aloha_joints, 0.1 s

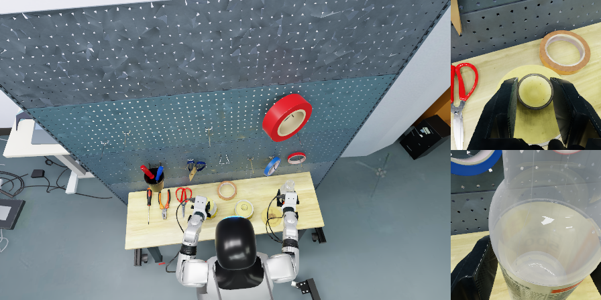R joints -17 -16 -14 13 15 9 5, 360 -263 137, 95 -12 -28, -12 -99 1, 63. L joints -20 20 -4 -23 -18 57 -2, 327 124 135, 79 -21 -57, -26 -97 0, 28. Camera -92 25 1321, 51 -1 -86, -5 -100 -2
[-0.352, 0.356, -0.065, -0.398, -0.319, 0.992, -0.028, 0.34, -0.305, -0.272, -0.236, 0.232, 0.258, 0.157, 0.088, 0.78]

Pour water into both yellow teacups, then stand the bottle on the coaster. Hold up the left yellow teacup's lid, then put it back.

[-0.331, 0.470, 0.056, -0.418, -0.383, 1.012, -0.132, 0.00, -0.257, -0.281, -0.158, 0.093, 0.186, 0.221, 0.039, 0.27]
